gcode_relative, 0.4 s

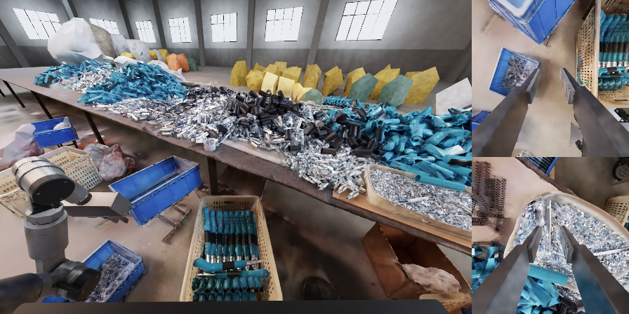R 385 -698 124, 0 1 -100, 2 100 1, 24. L 474 394 -54, 28 0 -96, 0 -100 0, 28. Base. Camera 137 0 441, 83 -1 -56, -1 -100 1

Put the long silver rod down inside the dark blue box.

T1 G91 G1 X2.1 Y1.2 Z-0.8 A-0.1 B-0.2 C0.2 S23.7
M100 (base) 0.5 -0.3 0.1
